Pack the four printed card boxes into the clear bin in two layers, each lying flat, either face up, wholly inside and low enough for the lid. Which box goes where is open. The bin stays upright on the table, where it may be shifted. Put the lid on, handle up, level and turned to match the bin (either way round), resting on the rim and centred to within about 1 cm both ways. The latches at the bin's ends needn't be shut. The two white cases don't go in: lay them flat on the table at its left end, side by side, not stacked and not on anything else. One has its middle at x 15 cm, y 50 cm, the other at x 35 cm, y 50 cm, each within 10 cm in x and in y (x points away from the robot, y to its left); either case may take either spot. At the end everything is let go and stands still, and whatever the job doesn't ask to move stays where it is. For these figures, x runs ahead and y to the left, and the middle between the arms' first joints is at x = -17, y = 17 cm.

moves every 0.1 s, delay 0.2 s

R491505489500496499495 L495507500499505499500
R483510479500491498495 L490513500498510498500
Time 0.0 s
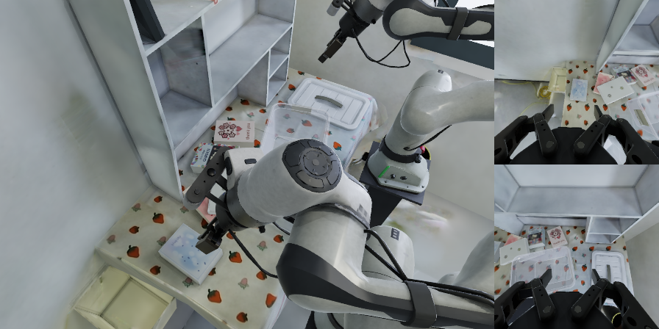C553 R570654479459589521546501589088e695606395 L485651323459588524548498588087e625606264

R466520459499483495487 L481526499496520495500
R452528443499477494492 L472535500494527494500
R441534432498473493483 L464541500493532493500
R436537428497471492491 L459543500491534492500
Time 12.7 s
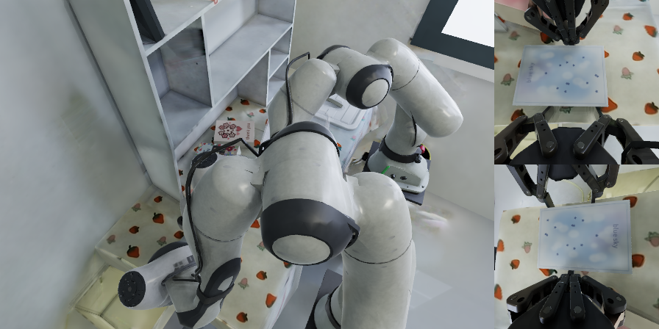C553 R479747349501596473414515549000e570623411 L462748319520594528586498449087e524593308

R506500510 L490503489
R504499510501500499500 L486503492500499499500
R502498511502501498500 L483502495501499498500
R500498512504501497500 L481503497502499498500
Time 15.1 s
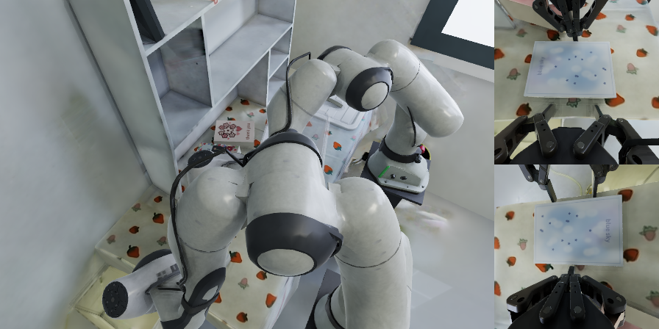C553 R478747353503597477415514551000e570623410 L457749318523592532586496449087e519597306

L503499500
L503500499
L503501499
L502501499
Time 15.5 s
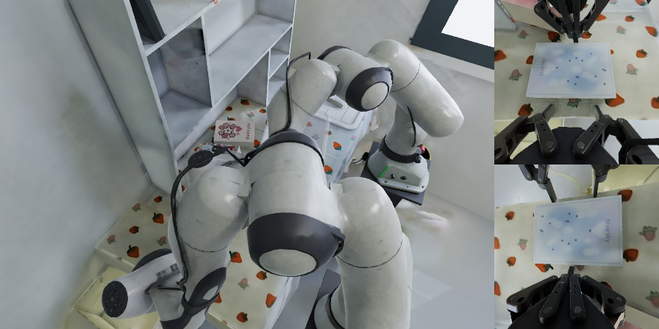C553 R478747353503597477415514551000e570623410 L457748319523592532586497448087e519597306

hold
hold
hold
hold
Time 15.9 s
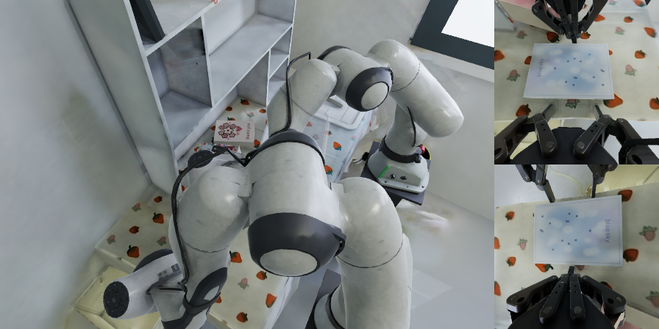C553 R478747353503597477415514551000e570624410 L458749318523592532586496449087e520596306

R497500495 L502500505
R495500490 L505500509
R492498486 L508500514
R491497485 L509501516
R491492483 L508501517
R489487481 L510501520
R489488481 L510501519
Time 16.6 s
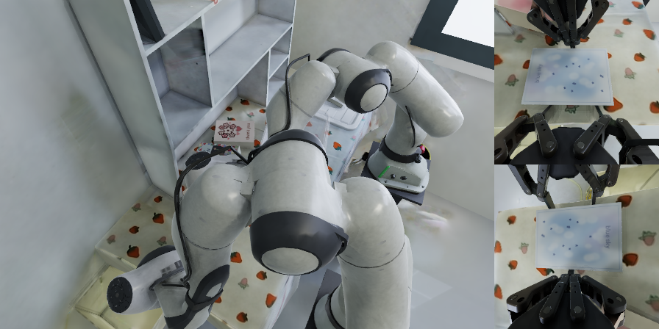C553 R477746350503597477415515551000e570625409 L460748321523592532585497447087e520596306

R489489481 L510501520
R493480480498500503500 L513488519501497497500
R497470479498500503500 L515476519501496497500
R504448484497498503500 L520452526501493496500
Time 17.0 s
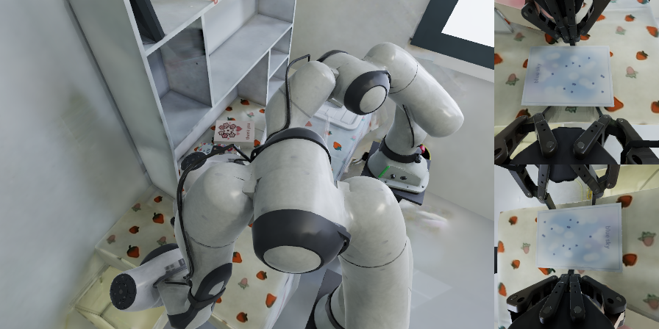C553 R476745350505597478415516551000e570625409 L459748320521593530585498448087e522595306

R510426490496495503500 L524431534501490496500
R516409498495493503500 L530415543502489496500
R521400503494491503500 L535406550504489496500
R528401506493491502500 L540407555505489496500
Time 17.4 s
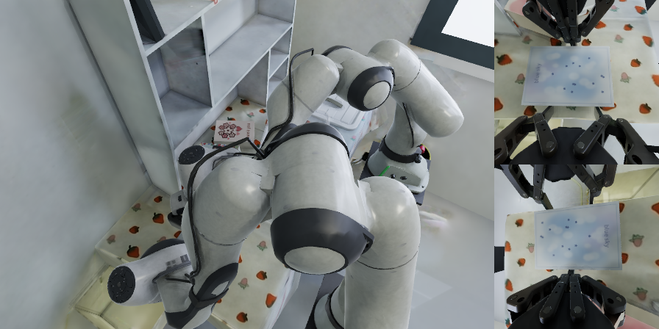C553 R475736352505598479415515550000e572621410 L460739321520594529588496453087e529590303

R533406507493491502500 L544412558505489496500
R541419511492491502500 L549423564504490496500
R547430515491492501500 L553433570503491496500
R555447522490493501500 L558449579503492496500
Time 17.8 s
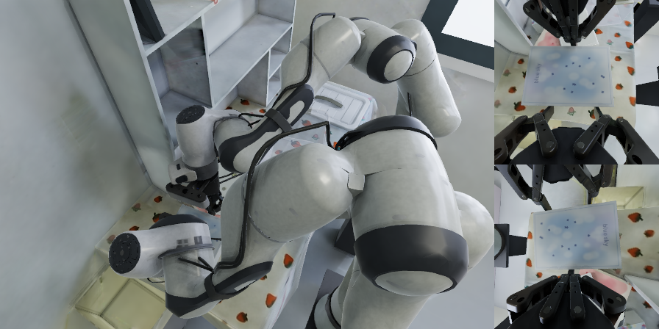C553 R479710362505598480411514543000e581606417 L466713330517593531592496462087e551580295

R560459527490494500500 L562460585503493497500
R565472530490496501500 L565472589503495497500
R567480531491497501500 L565480591503496497500
R566485532491498502500 L564484592504496498500
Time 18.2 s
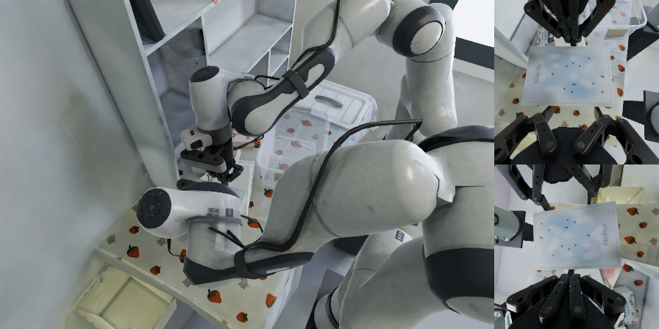C553 R490696378507597479408515537000e595593423 L480699345516593532595495469087e568578288

R564488533492498503500 L562485594505495498500
R561488533491498504500 L560484594506495499500
R560488533491499504500 L559482594506495499500
R559488533491499504500 L558480595507495499500
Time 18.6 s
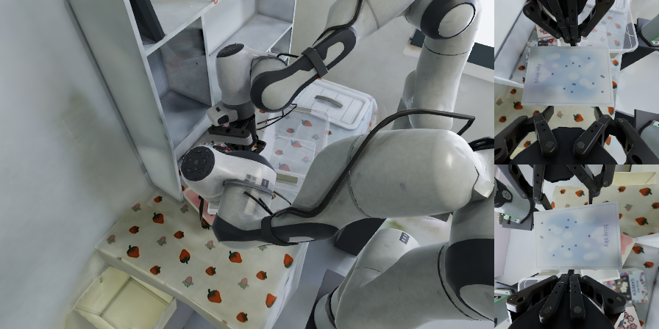C553 R508695398511597478407518533000e610584426 L498697365516594531595493470087e576578286

R559488533492499504500 L558479595507495499500
R559488532492499504500 L558478595507495499500
R559487532491499504500 L558478595506495498500
R559487534491499504500 L558477597506495497500
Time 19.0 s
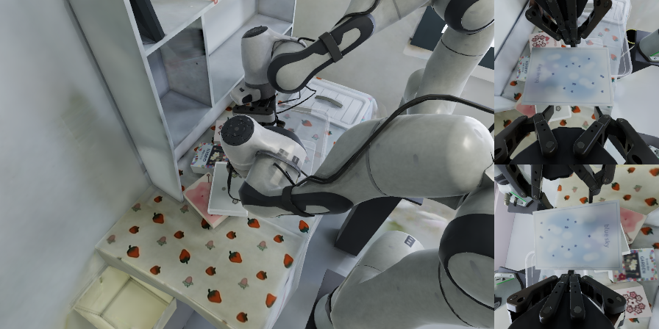C553 R523695418511597477407518531000e624580426 L514696384514594531596495472087e579578287

R558487536491499504500 L557478599506496497500
R557488538491499504500 L557482601506496496500
R557488539492498504500 L557486602506497495500
R552493536494498504500 L552495596505498495500
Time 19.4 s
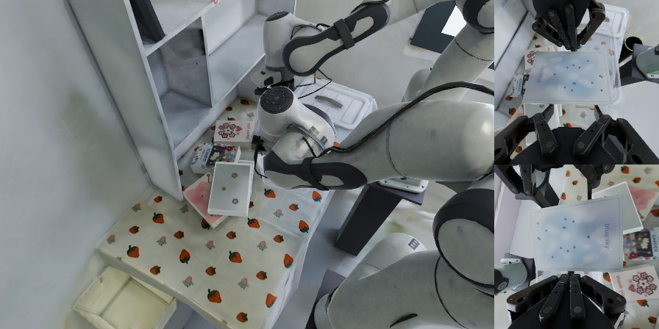C553 R539694436512596475406519530000e636578426 L531691403511594533597498474087e581578290

R546498531496497503500 L548502589503499495500
R531506514497497503500 L533514568502500496500
R518512499497498503500 L520522551501500496500
R507517488498498503500 L510526537501499496500
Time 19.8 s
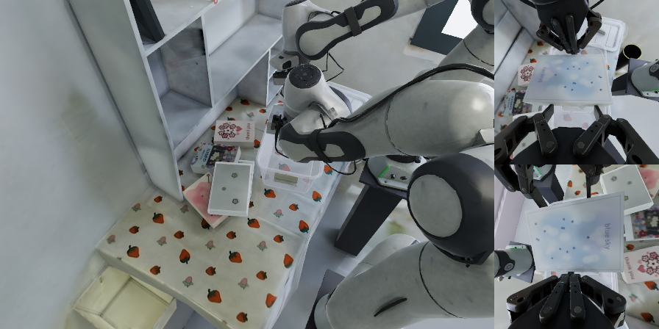C553 R554695453512596473406519529000e643578426 L545690421510593534597499475087e578578297

R502520483498498503500 L506526531501498496500
R501523484498497502500 L505526528502498497500
R502525486498497501500 L504526526502498497500
R502520487498497501500 L504519524503497497500
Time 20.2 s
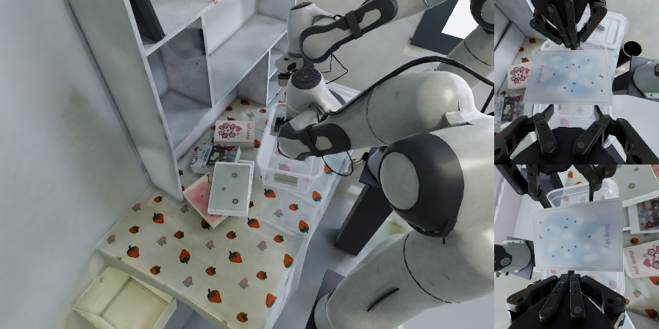C553 R557700457511596475406518529000e643578426 L548699424511594531596498473087e572579305

R502513488497498501500 L503512522503497497500
R501506489497498502500 L502505521504497498500
R501502490497498502500 L502501520504498498500
R500501491497498502500 L503500518503498498500
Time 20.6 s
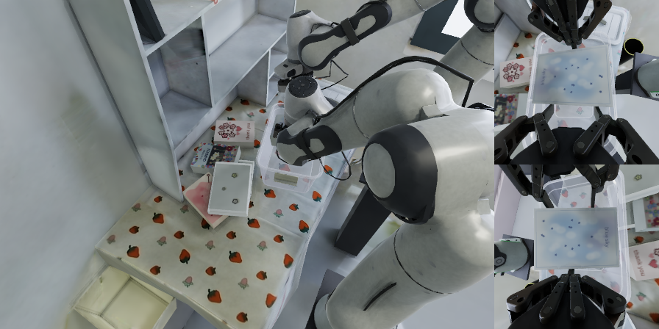C553 R558705457512596476406519528000e640578427 L547705424512595530596497474087e569579309

R501501492497499502500 L505502515502498497500
R501501492497499502500 L505502514502498497500
R501501493497499502500 L505502514502498497500
R501501493497499502500 L505503514502498497500
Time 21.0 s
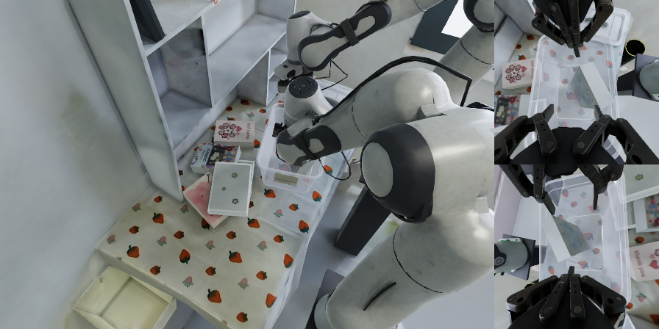C553 R557705457512596476406519528000e640578427 L547705425511594532596498474087e568579309

R501501493497499502500 L505503514502498497500
R501501493497499502500 L505503514502498497500
R501500493497500502500 L505503513501498497500
R500499495498500502500 L504502511501498497500
R499499497 L502501509
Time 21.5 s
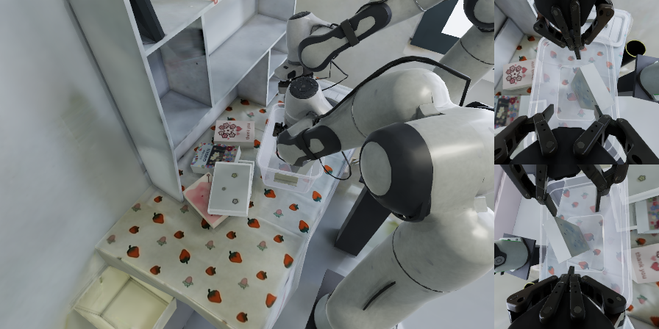C553 R558706456513596475405519526000e640578427 L547705426511594533597498474087e568580310

R499498499 L500500506
R499498499 L499499502
hold
L499498498
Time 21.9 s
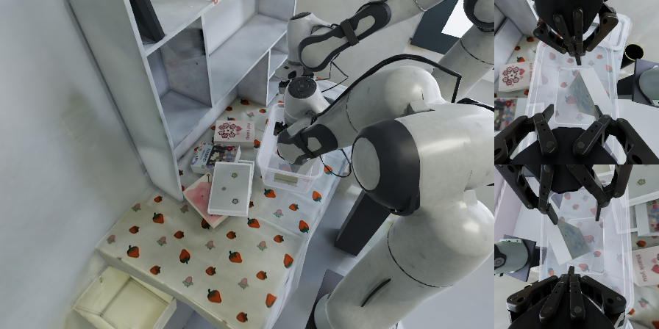C553 R558706455512596473405519526000e640578428 L548706429513593533597496476087e566580312

L499498497
L499498497
L499498497
L499498497
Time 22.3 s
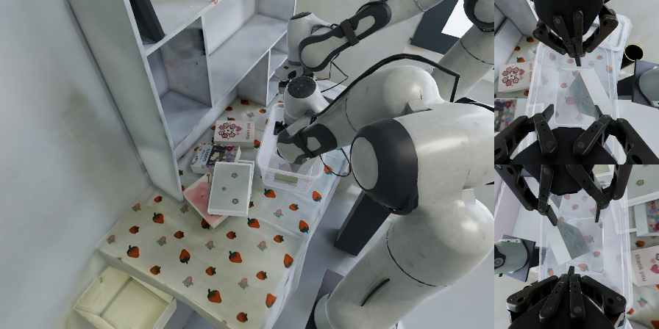C553 R557706455511596473405518526000e640578428 L548706429513593534597495476087e566580313

L500498497
L500498497
L500498497
L500498497
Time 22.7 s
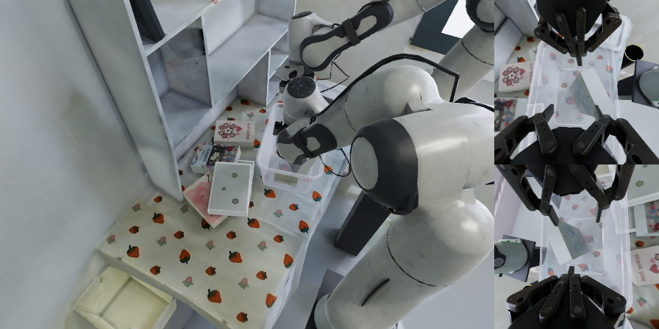C553 R558705455511596474405518526000e641578427 L548706429513593534597495476087e566580312

L500499497
L501499497
L501500497
L501501497
L500502496
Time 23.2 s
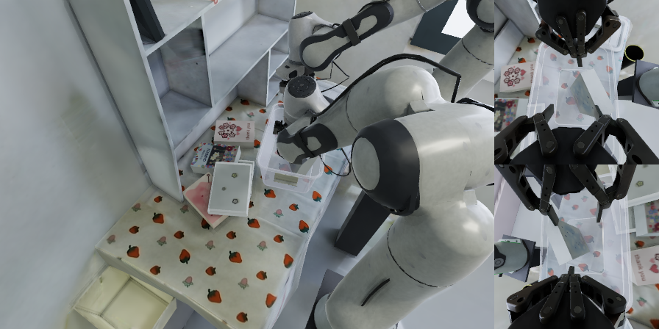C553 R558705455511596474405518526000e641578427 L548705429512593534597496476087e566580312

L500502497
L500501498
hold
hold
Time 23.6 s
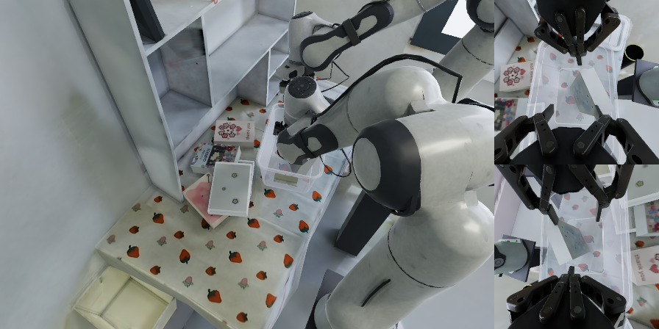C553 R558705455511596474405518526000e641578427 L548706429512593534597496476087e567580312

hold
R503496509 L500490500500501500493
R506492517 L501480500500500500493
R509487533499500501500 L508478506495494504490
R512483547 L516478512491488507500
R513481559498498502500 L522486518488484510493
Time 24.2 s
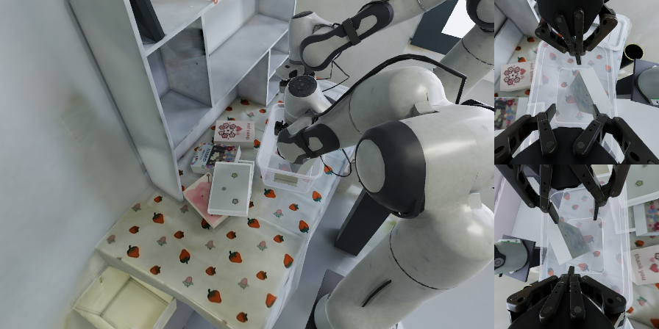C553 R558705456510596473405517526000e642578427 L548704428512594533597496476080e568580311

R513484547499497500500 L521493520490486508500
R512487548498496500500 L523499524490484508500
R511491543498496499500 L523506527488482509500
R510493544498495498500 L526510532485479510500
